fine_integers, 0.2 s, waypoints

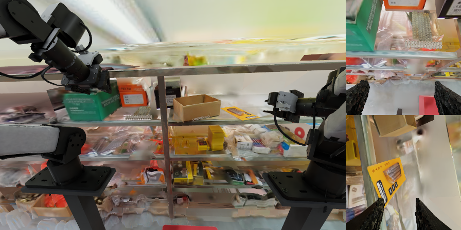R 266 -320 428, 84 49 -25, 38 -19 91, 39. L 189 300 519, 74 2 -67, 4 -100 0, 78. Camera -245 1 598, 93 9 -37, 8 -100 -4
26587,-31960,42779,14192,16800,16095,3876,18904,29972,51891,-28617,-550,-12666,7845

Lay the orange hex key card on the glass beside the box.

done
